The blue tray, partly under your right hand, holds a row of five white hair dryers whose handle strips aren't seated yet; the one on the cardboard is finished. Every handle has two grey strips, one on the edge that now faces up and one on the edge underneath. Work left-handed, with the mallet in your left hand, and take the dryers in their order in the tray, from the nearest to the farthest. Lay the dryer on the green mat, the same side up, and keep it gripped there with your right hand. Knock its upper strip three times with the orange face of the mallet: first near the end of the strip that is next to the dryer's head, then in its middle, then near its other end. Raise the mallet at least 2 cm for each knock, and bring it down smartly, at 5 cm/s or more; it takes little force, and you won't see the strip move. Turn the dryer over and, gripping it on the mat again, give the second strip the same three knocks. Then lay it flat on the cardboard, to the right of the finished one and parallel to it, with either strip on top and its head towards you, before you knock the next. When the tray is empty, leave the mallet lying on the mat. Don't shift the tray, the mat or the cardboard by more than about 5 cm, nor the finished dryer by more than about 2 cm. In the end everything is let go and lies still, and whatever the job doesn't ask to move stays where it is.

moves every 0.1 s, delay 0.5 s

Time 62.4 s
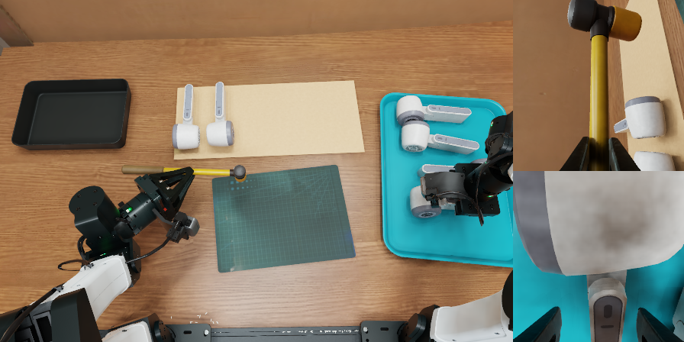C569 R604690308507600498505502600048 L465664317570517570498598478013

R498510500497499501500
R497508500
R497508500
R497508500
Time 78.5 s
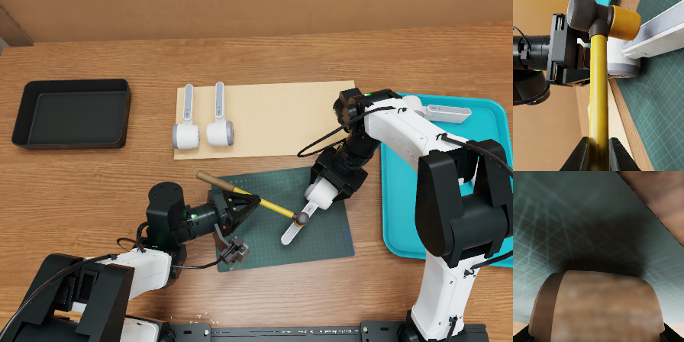C569 R532692313462585463577508437051 L497673305588526540482596478013

L497535488484502500490
L498536488483502500490
L499531489485502500490
L499508495496502499490
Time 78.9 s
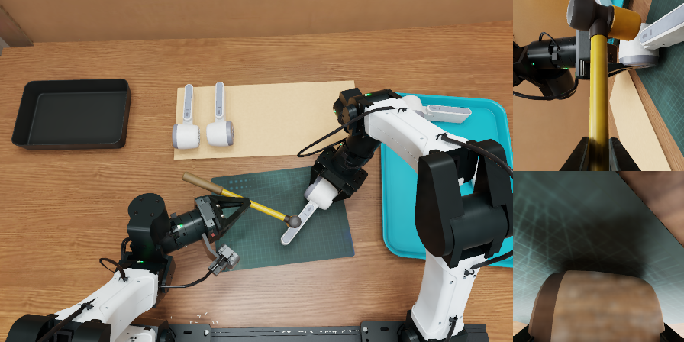C569 R532692313462585463577508437051 L492669301588522543482597487013

L499497497502501500490
L499488499507501500490
L499480501511501499490
L499469502516500499490
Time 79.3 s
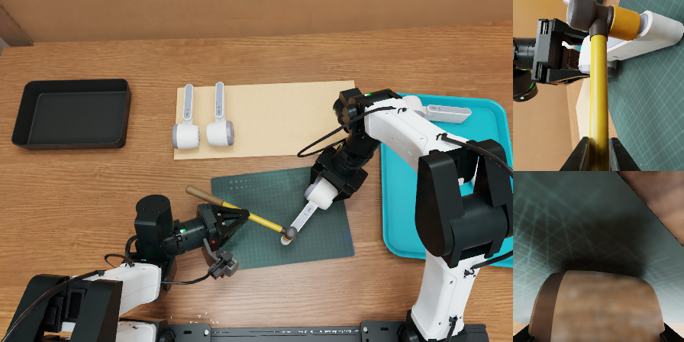C569 R532692313462585463577508437051 L492679299588529538481594471013

L500462501519500498490
L500469500515500499490
R500494502502500500490 L495476506511497498490
R499488504505500501490 L491479512508494498490
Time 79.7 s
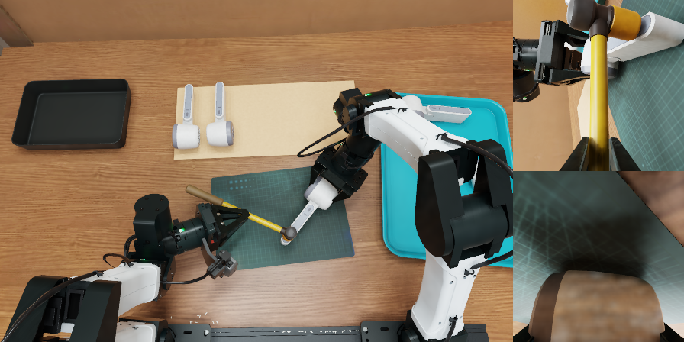C569 R532692313462585463577508437051 L492676299588527539481595477013

R498475508509500502490 L484487523502488496490
R498462511514500503490 L476493534497482495490
R497462514514500504490 L479500530493484495490
R496455512519499501490 L477502534491483495490
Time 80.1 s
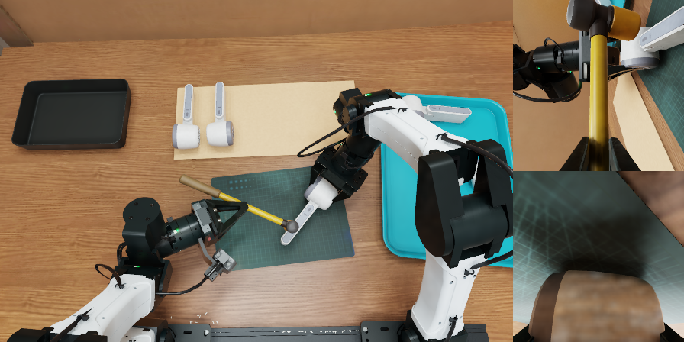C569 R532692313462585463577508437051 L492665300588518543482598495013

R495453508521498497490 L474499539492481494490
R496458506518498497490 L477497537494483495490
R494456506520498496490 L475496540494481495490
R496456505522498494490 L473496543494479494490
